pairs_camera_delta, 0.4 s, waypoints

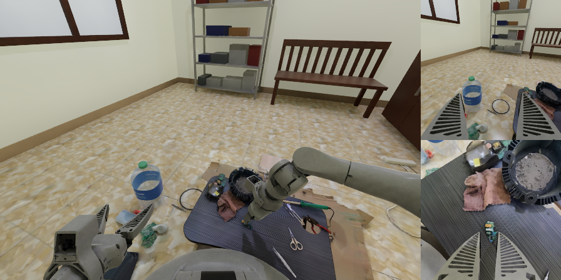R 166 332 712, -14 69 71, 86 -27 43, 34. L -233 196 488, 0 -23 97, 100 -3 -1, 119. Base. Camera 727, 1 -84 -55

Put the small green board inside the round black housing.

R: position x=-13 y=+23 z=+35 rotation rx=+0.2 ry=+1.6 rz=+1.2 grip=+2 | L: position x=+0 y=+0 z=+0 | base forward=+0 left=+0 turn_left=+0.0
